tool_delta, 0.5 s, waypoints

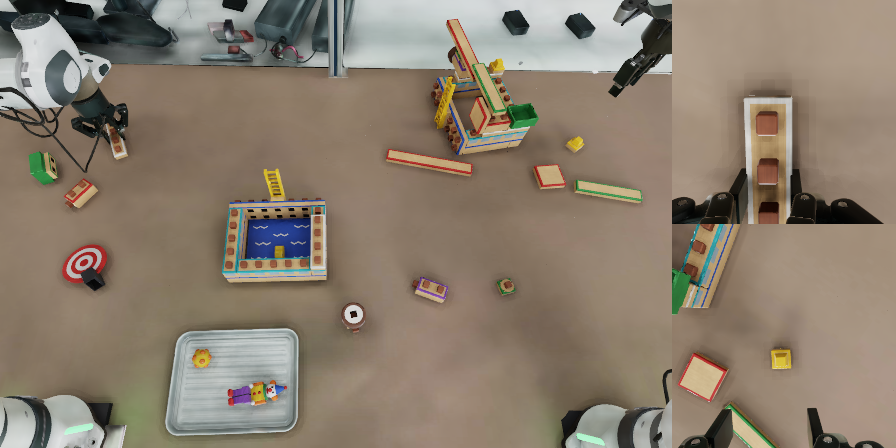R 650 683 699, 0 100 0, 81 0 58, 57. L -589 888 713, 1 100 0, 91 0 42, 32. Camera 904, 0 89 45, 100 -1 0

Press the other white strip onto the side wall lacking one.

R500500500500500500501 L444523445500500504469
